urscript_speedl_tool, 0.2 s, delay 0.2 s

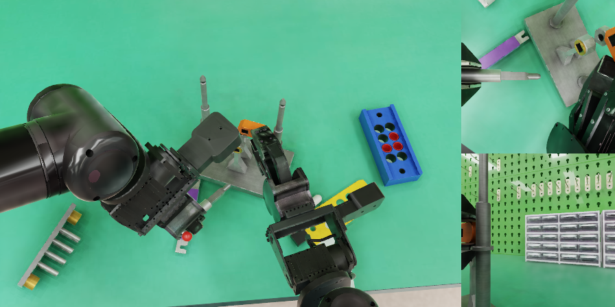R 48 697 397, -35 0 94, 0 100 0, 24. L -62 731 282, 19 96 19, 69 1 -73, 15. Camera 831, 0 88 47, 100 0 0

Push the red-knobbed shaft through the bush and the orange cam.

speedl(in_tool([0.001, -0.002, 0.000, 0.00, 0.00, 0.00]), a=5) # right
rq_move(255) # right
speedl(in_tool([0.053, 0.034, -0.009, 0.28, 0.03, -0.97]), a=5) # left
rq_move(255) # left
